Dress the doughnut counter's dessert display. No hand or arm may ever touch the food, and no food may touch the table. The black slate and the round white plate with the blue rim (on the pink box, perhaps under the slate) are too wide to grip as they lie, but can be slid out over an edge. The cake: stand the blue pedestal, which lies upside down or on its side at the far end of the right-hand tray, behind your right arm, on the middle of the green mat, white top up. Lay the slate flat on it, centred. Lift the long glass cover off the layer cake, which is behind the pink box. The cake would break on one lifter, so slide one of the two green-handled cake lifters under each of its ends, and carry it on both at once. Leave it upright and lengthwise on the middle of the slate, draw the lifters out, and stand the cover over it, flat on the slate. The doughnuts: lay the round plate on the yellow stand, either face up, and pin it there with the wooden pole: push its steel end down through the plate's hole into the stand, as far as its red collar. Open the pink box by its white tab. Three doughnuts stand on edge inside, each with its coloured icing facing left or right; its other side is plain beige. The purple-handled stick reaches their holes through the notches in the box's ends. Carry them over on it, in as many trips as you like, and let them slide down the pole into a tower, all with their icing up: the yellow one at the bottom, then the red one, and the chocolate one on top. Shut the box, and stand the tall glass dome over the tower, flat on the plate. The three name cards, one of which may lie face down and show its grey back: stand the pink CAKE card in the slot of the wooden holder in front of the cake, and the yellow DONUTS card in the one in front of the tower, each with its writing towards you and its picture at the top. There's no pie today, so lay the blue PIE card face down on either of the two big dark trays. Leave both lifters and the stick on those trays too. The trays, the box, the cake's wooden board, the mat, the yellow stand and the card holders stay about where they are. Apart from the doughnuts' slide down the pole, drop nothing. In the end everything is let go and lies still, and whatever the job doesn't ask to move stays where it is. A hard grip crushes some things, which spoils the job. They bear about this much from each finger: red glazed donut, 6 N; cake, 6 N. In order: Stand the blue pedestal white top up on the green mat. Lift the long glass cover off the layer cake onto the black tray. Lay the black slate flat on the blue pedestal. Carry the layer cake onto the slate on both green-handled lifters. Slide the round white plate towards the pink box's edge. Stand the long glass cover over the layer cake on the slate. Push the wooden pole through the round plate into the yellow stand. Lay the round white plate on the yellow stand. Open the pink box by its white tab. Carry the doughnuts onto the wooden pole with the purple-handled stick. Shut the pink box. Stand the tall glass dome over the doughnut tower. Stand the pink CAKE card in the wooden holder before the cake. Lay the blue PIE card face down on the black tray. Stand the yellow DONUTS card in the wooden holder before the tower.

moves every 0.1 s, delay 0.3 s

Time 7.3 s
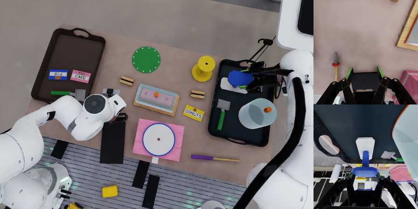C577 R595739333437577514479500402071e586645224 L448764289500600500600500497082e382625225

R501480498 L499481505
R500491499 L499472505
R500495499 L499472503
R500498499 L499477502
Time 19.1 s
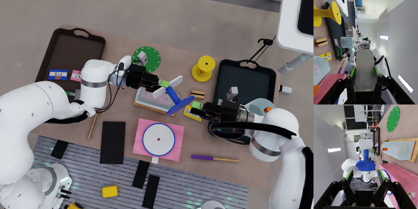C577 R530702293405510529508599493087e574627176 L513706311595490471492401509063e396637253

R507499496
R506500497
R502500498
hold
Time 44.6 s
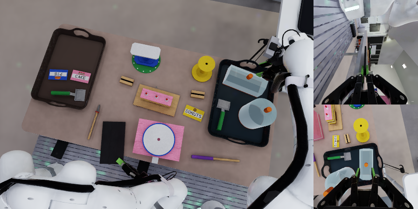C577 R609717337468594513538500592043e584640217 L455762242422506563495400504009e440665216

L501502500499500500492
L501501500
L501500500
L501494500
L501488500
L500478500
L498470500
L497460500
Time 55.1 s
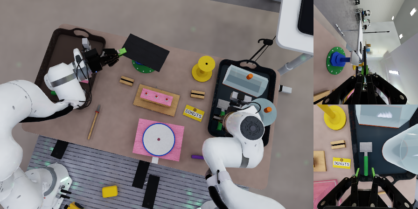C577 R576744287506598520596500473043e565628168 L465724362589504546503400503008e389634251

L502508504500496500492
L501506504500496500492
L501502504
L502504502
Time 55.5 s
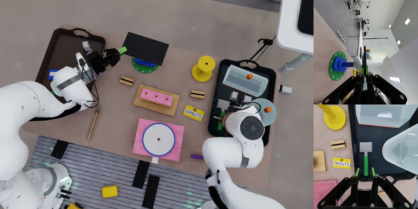C577 R576744287506598520596500473043e565628168 L465728365583503556501400503008e392635252

L501506502501499500492
L501505502
L501502501
hold
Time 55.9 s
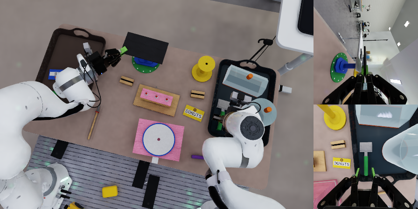C577 R576744287506598520596500473043e565628168 L465730366581503558501400503008e393636253

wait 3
R500503501 L501501499
R500507502 L501503499
R501515504 L501506500
R502520505 L500509500
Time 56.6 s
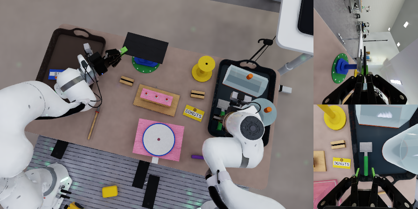C577 R576744287506598520596500473043e565628168 L465731366581502559501400502008e394636254

R502523505 L500510500
R501523505 L501510500
R501518504 L501507500
R501513504499500500500 L501505501
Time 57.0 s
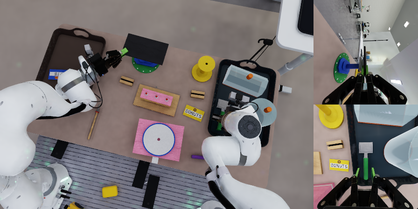C577 R576750289506598520596500473043e566627174 L465733366581502559501400502008e395637255

R501506502
R500503502
hold
hold
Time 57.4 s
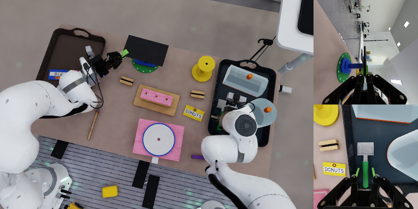C577 R577757290506598519596500473043e567627181 L465736366581502559501400502008e396639256

R500500500501500500460
R500500500501500500460
R500501499500500500460
R500500499500500500469
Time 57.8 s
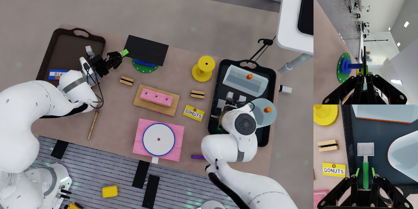C577 R577758291506598519596499473042e568627182 L465736366581502559501400502008e396639257

R500499500500500500479
R500499500500500500481
R500500500500500500481
R500500499500500500481
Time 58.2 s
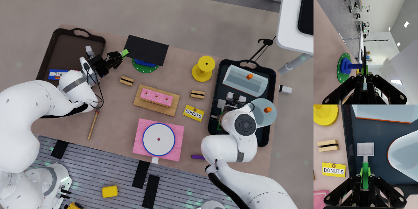C577 R577758290506598519596500473019e568627182 L465736366581502559501400502008e396639257

R500498500
R500497500
R500490500
R500485500
R499476499
R499474499
R499479499
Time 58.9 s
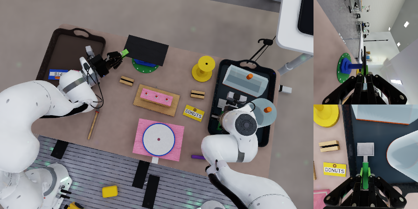C577 R577755291506598520596499473019e567627180 L465736366581502559501400502008e397639257

R499485500
R499488500 Le495499502
R499487500 Le495499502
R499489499
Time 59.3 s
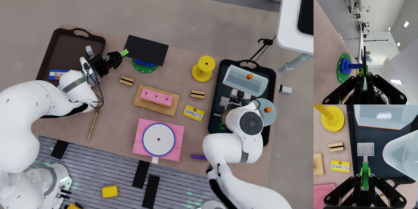C577 R577746290506598520596499473019e565627173 L465736366581502559501400502008e396639257

R499493500
R499495500
R499494500
R499493500
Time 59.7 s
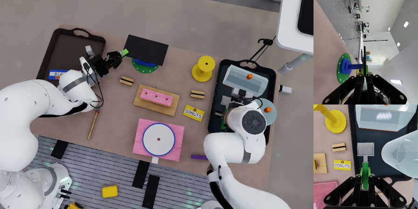C577 R577741290506598520596499473019e565627170 L465736366581502559501400502008e395639257

R499492500
R499495500
hold
hold
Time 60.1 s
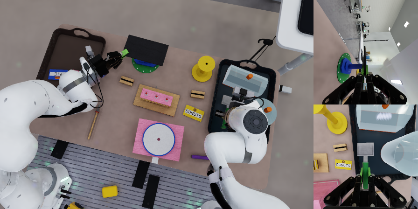C577 R577739290507598520596499473019e565628169 L465736366581502559501400502008e395639257

hold
hold
hold
hold
hold
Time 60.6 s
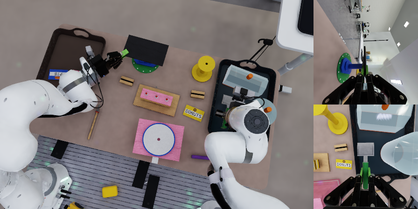C577 R577738290506598520596499473019e565628168 L465736366581502559501400502008e395639257

L499500500500500500518
L499500500500500500518
L500500500500500500517
L500500500500500500507
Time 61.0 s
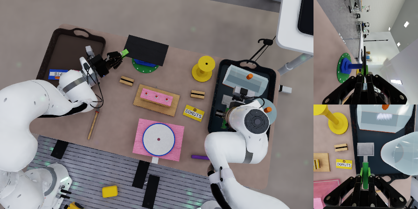C577 R577738290506598520596500473019e565628168 L465736366581502559501400502008e395639257

L498500498
L494500496
L489497492
L485495490
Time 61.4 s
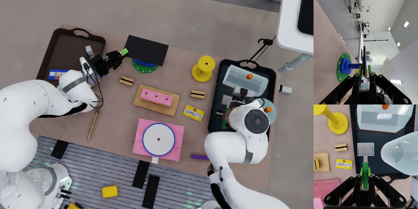C577 R577738290506598519596500473019e565628168 L465736366581502559501400502025e395638257

L484484489
L485475489
L489467491
L492466494
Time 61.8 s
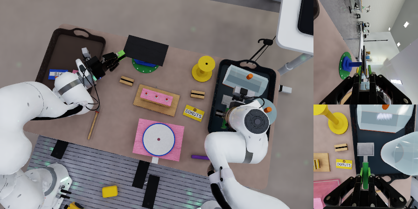C577 R577738290506598519596500473018e565628168 L461734363581502559501400502025e392636254

L496474497
L498483498
L499495499
hold
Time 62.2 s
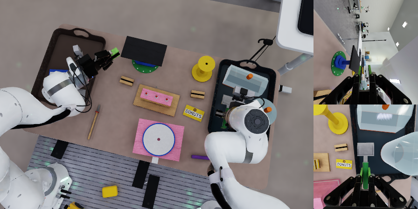C577 R577738290506598520596500473018e565628168 L456721360581502559501400502025e383630245

hold
hold
hold
Le500500500
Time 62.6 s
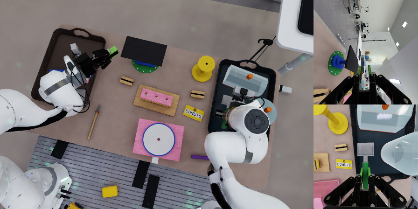C577 R577738290506598520596500473018e565628168 L456718359581502559501400502025e381629243

L499500499502502502500e499500500
L497501496504503505500e497499499
L495501494505505507500e495498497
L494501491507506508500e493498495
L491501490509507510500e491497495
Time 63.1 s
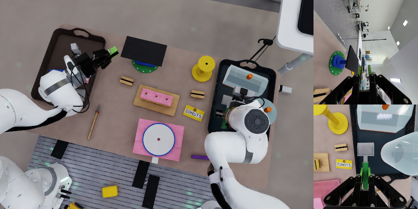C577 R577738290506598520596500473018e565628168 L456718359582503558504400500025e381629243

L488503488510508512500e490497494
L487504486511510514500e490497492
L484505484512511515500e490497491
L482507483513512516500e490497491
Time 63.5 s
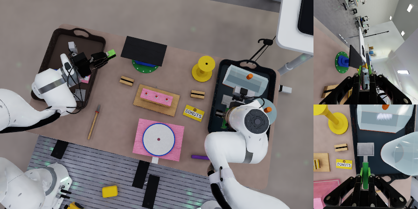C577 R577738290506598520596500473018e565628168 L453720356586508550517402487025e379628242

L478508482514513516500e490497490
L475510481515514517500e491497489
L472512480516515518500e492497488
L470513479516516519500e493497487
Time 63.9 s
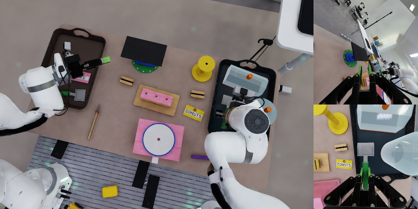C577 R577738290506598520596500473018e565628168 L446722349590521538535413465025e375627238

L467513480515517519500e494497486
L464514480515517519500e495498486
L462515480515517519500e496498486
L461515480514517519500e497498485
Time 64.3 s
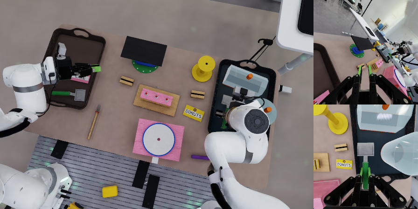C577 R577738290506598520596500473018e565628168 L434728341589539523544436437025e371626234

L459515481513517519500e498498485
L457514483512517518500e499499487
L457513483511517517500e501499487
L457511484509517517500e502499488
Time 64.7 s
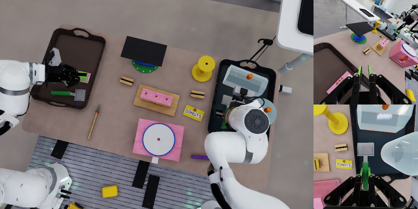C577 R577738290506598520596500473018e565628168 L417735333579560512539465415025e370625228

L459510485508516516500e502499488
L461508487507515515500e502499489
L464508488506513513500e503500490
L468506490505511511500e504500491
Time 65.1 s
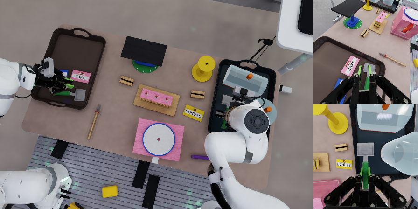C577 R577738290506598520596500473018e565628168 L399740326564577504521487403025e370625224

L473504491504510510500e503500492
L479503493503508508500e503500493
L485501495502506506500e502500495
L491501497501503503500e502500497
